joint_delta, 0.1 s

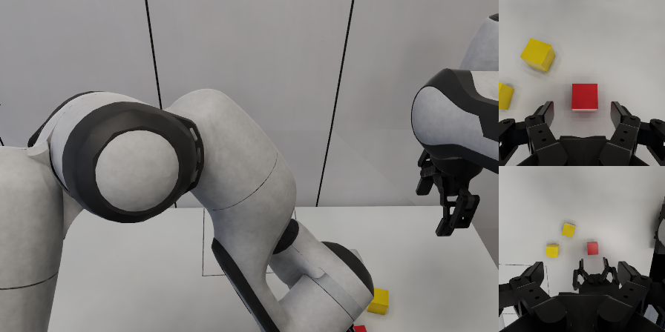R joints 0 -42 0 -153 1 112 44, 333 -298 367, 2 2 -100, -100 -1 -2, 85. L joints -24 36 -42 -126 -87 189 74, 293 -194 91, 4 -49 -87, -100 -9 0, 66. Camera -151 36 882, 76 -4 -65, -4 -100 2

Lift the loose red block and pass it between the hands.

L457498545525434476556501
